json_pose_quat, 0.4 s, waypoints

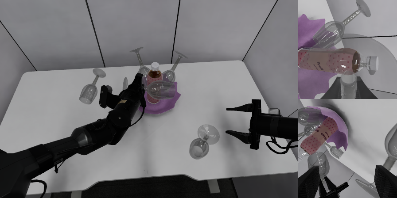R 279 -274 191, 50 65 -58, -79 7 -60, 66. L 412 13 217, 86 -29 -42, 35 -28 90, 13. Camera 28 8 702, 57 -4 -82, -7 -100 0
{"right": {"position": [0.279, -0.274, 0.191], "rotation": [0.460, -0.680, 0.571, 0.020], "gripper": 0.066}, "left": {"position": [0.412, 0.013, 0.217], "rotation": [0.412, 0.721, 0.437, 0.345], "gripper": 0.013}}

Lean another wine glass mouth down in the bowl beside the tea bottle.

{"right": {"position": [0.227, -0.255, 0.145], "rotation": [0.451, -0.479, 0.732, 0.180], "gripper": 0.050}, "left": {"position": [0.450, 0.086, 0.204], "rotation": [0.286, 0.812, 0.270, 0.431], "gripper": 0.000}}
